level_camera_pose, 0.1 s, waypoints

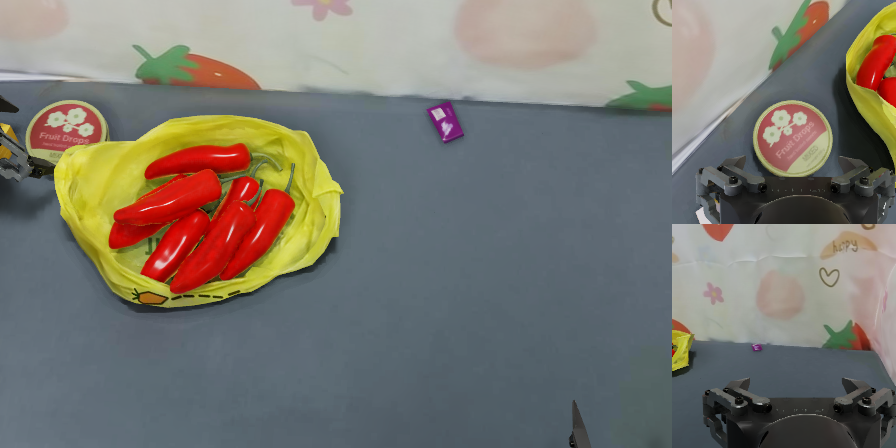R 284 805 167, -8 26 96, 100 -1 9, 103. L -364 886 497, 38 88 28, 60 0 -80, 103. Camera 934, 0 92 40, 100 0 0
R571701292492526596600499509103 L409721374538588528560500420103

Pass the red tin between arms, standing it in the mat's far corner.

L411727376537588528560500420103
